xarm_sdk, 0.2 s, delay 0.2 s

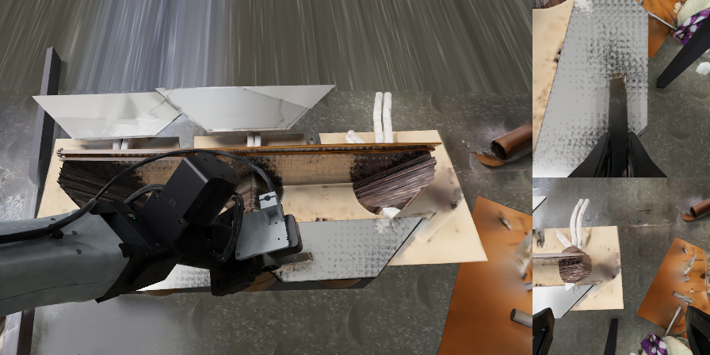R 282 -357 315, 48 0 -88, 0 -100 0, 98. L 212 -23 38, 3 -70 -71, -99 -12 7, 14. Camera 61 10 563, 48 -5 -88, -3 -100 4
right.set_servo_cartesian([282.2, -357.0, 315.3, -179.8, -28.5, 0.0])
right.set_gripper_position(850)
left.set_servo_cartesian([212.2, -23.3, 38.4, 174.1, -44.3, -78.8])
left.set_gripper_position(122)

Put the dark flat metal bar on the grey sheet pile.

right.set_servo_cartesian([282.2, -357.0, 315.4, -179.8, -28.5, 0.0])
left.set_servo_cartesian([231.9, -85.2, 34.1, 179.5, -49.2, -82.1])
left.set_gripper_position(0)
